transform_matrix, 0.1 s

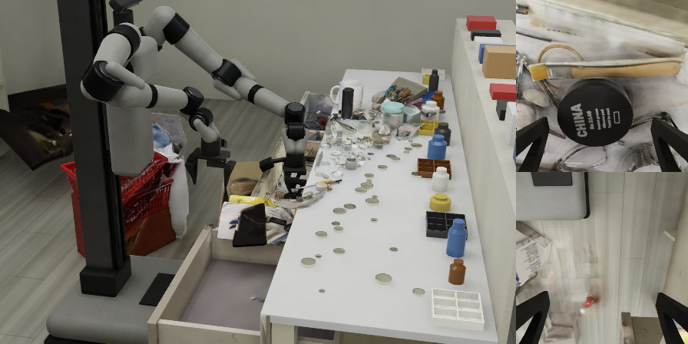R 294 -188 -37, -4 -1 -100, 100 -1 -4, 89. L 505 20 -138, -2 1 -100, -23 97 1, 84. Camera 802 -1968 775, -19 90 -39, 98 20 0
right matrix: 0.014 0.999 -0.039 0.294 1.000 -0.015 -0.009 -0.188 -0.009 -0.038 -0.999 -0.037; gripper: 0.089
left matrix: -0.974 -0.226 -0.023 0.505 -0.226 0.974 0.007 0.020 0.021 0.012 -1.000 -0.138; gripper: 0.084

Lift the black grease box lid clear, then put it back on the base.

left matrix: -0.974 -0.226 -0.026 0.505 -0.226 0.974 -0.005 0.018 0.027 0.001 -1.000 -0.143
